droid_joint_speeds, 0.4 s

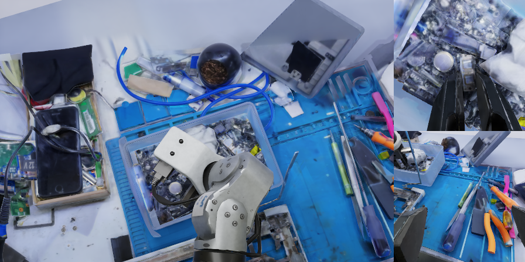R joints 44 -8 -21 -37 20 4 41, 162 -205 131, 90 29 -32, 30 -95 -2, 80. L joints -50 -3 -8 33 -67 30 84, 348 59 30, 33 26 -91, 61 -79 0, 13. Camera 171 115 789, 31 -11 -95, -32 -95 0

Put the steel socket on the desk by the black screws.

[0.00, 0.00, 0.00, 0.00, 0.00, 0.00, 0.00, 0.00, 0.37, 0.31, 0.03, -1.08, -0.44, 0.67, 0.10, 1.00]
